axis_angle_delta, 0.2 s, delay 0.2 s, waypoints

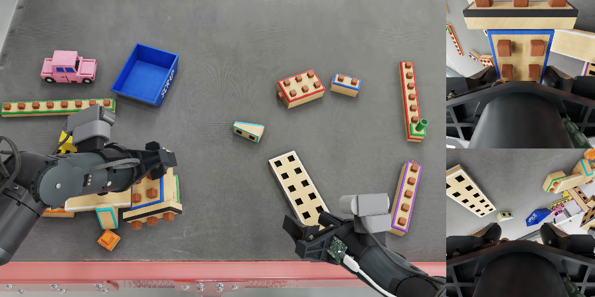R 204 -177 171, 66 47 -59, -21 87 45, 56. L 294 88 206, 42 -47 -77, -1 85 -53, 63. Camera -6 -4 840, 46 -5 -88, -4 -100 3

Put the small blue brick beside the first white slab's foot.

right position: -2.3 5.0 2.6; rotation: 0.85 0.51 -0.10 27.3; gripper: 5.5
left position: -1.9 -7.5 -3.2; rotation: -0.16 0.94 -0.30 15.7; gripper: 5.1
